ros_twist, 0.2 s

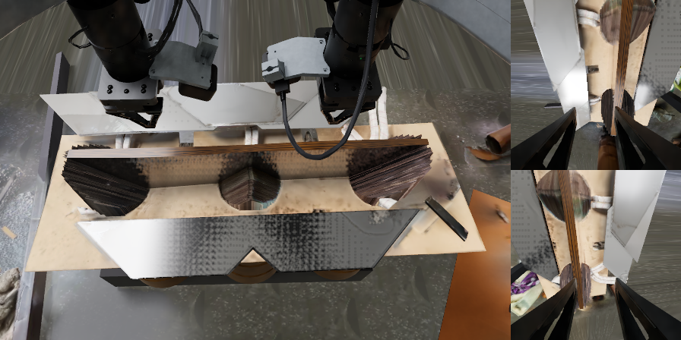R 387 -115 157, 12 0 -99, 99 4 12, 52. L 388 139 155, 12 -1 -99, -99 0 -12, 54. Camera 58 6 547, 49 -2 -87, -3 -100 1

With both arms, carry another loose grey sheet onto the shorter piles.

right_twist: {linear: {x: -0.139, y: -0.027, z: -0.021}, angular: {x: -0.02, y: 0.21, z: 0.01}}
right_gripper: {position: 0.047}
left_twist: {linear: {x: -0.143, y: -0.015, z: -0.019}, angular: {x: 0.02, y: 0.19, z: 0.01}}
left_gripper: {position: 0.049}
